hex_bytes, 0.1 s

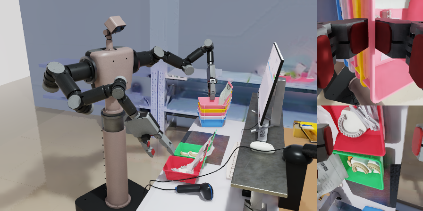R 20 762 1370, 49 85 20, -81 36 46, 106. L 400 733 2119, 1 87 -50, -3 -50 -87, 8. Base. Head 16 48. Camera 900, 0 34 94, 100 0 0

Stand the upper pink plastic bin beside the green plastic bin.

8008008008008008000018048477777DD7FE801ED8800800803800800
